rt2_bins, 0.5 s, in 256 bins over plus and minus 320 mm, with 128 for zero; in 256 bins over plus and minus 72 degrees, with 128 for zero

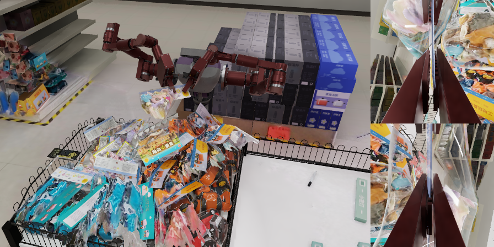R 592 -5 631, 69 53 -49, 40 29 87, 0. L 564 47 626, 88 -28 -38, -46 -32 -83, 2. Camera 1900 389 1377, -80 -20 -56, -25 97 0

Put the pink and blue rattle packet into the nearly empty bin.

0 128 128 128 128 128 128 177 128 128 128 128 128 128 255
